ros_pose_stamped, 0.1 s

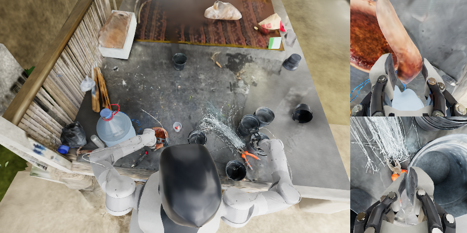R 467 -531 152, 43 12 -90, 37 -93 6, 4. L 387 189 91, 9 -11 -99, -100 -1 -9, 43. Camera -42 29 1415, 47 2 -88, 9 -100 2
right_pose: {position: {x: 0.4668, y: -0.5312, z: 0.1519}, orientation: {x: -0.955, y: -0.192, z: -0.226, w: 0.016}}
right_gripper: {position: 0.0036}
left_pose: {position: {x: 0.3872, y: 0.1893, z: 0.0910}, orientation: {x: 0.706, y: -0.705, z: 0.069, w: 0.006}}
left_gripper: {position: 0.0428}

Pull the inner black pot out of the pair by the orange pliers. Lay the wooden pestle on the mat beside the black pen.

right_pose: {position: {x: 0.4707, y: -0.5305, z: 0.1665}, orientation: {x: -0.954, y: -0.190, z: -0.233, w: 0.015}}
right_gripper: {position: 0.0000}
left_pose: {position: {x: 0.3521, y: 0.1992, z: 0.0909}, orientation: {x: 0.720, y: -0.693, z: 0.046, w: 0.017}}
left_gripper: {position: 0.0201}
